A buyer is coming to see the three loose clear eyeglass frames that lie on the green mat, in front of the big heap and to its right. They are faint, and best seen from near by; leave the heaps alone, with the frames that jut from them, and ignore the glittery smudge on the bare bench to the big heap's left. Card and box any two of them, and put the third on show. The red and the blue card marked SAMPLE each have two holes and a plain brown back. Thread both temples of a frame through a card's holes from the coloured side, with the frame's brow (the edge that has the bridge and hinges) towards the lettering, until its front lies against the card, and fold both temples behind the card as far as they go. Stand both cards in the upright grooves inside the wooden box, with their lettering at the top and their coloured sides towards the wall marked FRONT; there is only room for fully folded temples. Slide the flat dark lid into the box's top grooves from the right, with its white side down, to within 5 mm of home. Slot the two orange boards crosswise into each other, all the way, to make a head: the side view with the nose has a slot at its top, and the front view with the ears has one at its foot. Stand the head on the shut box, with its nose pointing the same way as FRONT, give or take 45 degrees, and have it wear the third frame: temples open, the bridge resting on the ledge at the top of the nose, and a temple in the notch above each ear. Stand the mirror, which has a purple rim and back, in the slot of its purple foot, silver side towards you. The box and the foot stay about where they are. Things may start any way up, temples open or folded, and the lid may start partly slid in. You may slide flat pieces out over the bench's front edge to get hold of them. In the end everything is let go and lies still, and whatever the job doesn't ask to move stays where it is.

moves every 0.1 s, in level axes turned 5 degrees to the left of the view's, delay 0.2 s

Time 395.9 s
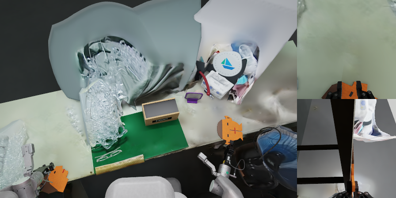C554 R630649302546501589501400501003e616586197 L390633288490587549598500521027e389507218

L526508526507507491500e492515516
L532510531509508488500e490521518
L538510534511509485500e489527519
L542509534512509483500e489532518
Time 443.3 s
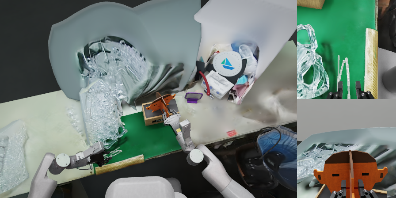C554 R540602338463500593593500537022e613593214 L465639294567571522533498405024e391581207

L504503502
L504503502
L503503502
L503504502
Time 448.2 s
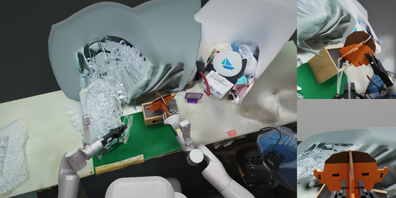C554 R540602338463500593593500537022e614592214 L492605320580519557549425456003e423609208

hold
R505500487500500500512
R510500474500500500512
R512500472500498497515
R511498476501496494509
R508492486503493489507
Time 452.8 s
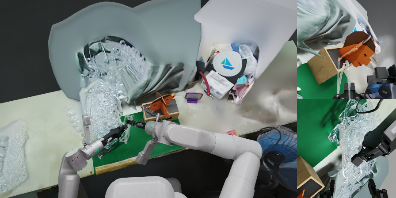C554 R500596321450575544420441510061e607565271 L492605321580519557549425455003e423609208

hold
hold
hold
R495507506
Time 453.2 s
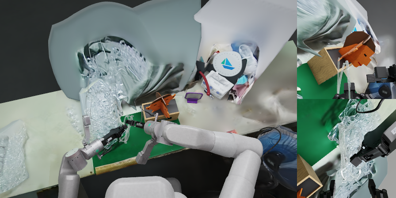C554 R499596321450575544419441509061e606564272 L492605321580519557549425455003e423609208

R491513509
R490515508500501499500
R494509504e496494506
R494507503e498492505
R496505506
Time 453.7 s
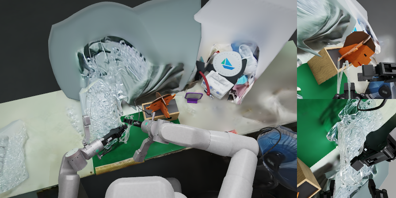C554 R496601324451575544419442509061e604564274 L492605321580519557549425455003e423609208

R496506506
R496506504
R497504502
R497505501
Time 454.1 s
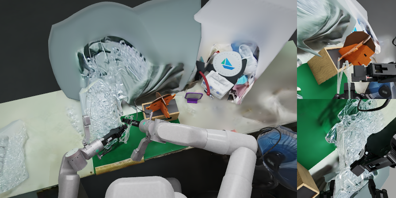C554 R495603326451575545419442509061e603563275 L492605321580519557549425455003e423609208

R496505502e498495503
R496507502e498494504
R498503504
R499501502501500500460
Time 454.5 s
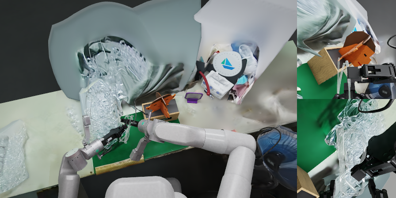C554 R493605327451575544419442509061e602562276 L492605321580519557549425455003e423609208

R499500501500500500460
R500500500500500500460
R500499500500500500460
R500499500500500500460
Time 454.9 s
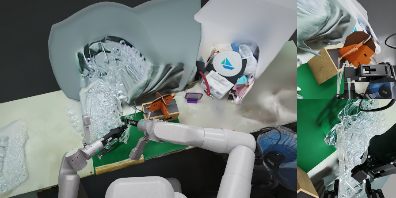C554 R493605327451575545419442509046e601562277 L492605321580519557549425456003e423609208

R500499500500500500460
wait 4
L500500500500500500515
L500500500500500500515
L500500500500500500512
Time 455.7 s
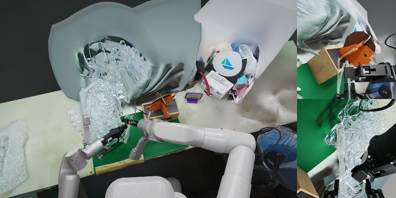C554 R493605327451575545419442509046e601562277 L492605321580519557549425456005e423609208

hold
hold
hold
hold
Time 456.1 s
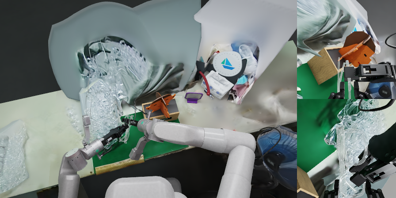C554 R493605327451575545419442509046e601562277 L492605321580519557549425456017e422608207

L495499497
L490497493
L487498491
L487499491501500501500e484490491
L486499492e482488491
L491501494
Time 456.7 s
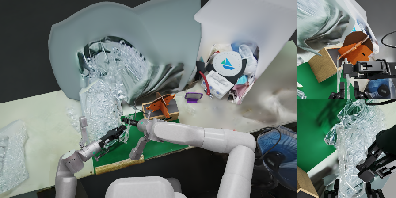C554 R493605327451575545419442509046e601562277 L487603317580518557549425454017e419606205

L491498498504500504509
L489494500507501507509
L490495500505500506506
L491495503508500506512
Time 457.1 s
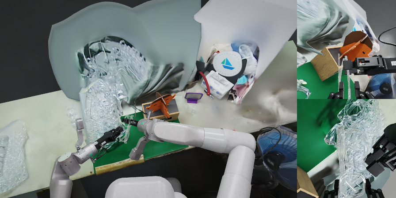C554 R493605327451575545419442509046e601562277 L484602317580519557552431450025e415604203

L491494505511500509512
L491493507512500511519
L492491508513501511513
L492491509513501511518
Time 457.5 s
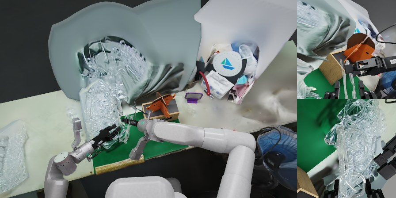C554 R493605327451575545419442509046e601562277 L480599319577520561560445442041e410601204

L493491509513501511512
L494491508513501511519
L494491508513501511513
L497495505507501506508
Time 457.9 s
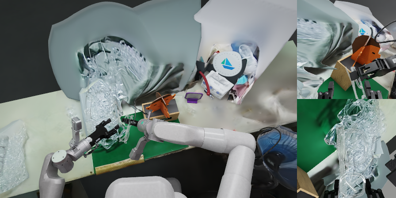C554 R493605327451575545419442509046e601562277 L477596323574520564566467433062e406598206

L499498501
hold
hold
hold
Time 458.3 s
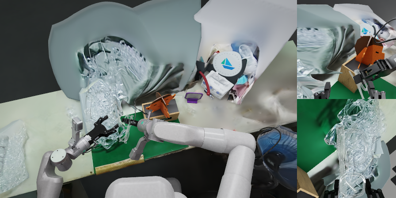C554 R493605327451575545419442509046e603562275 L476594324574520564567475430070e404596208

R507498495497505506490
R515495491493509512490
R522495489491511514490
R523495490491512513490
R522496490492512513490
R522496490492511514490
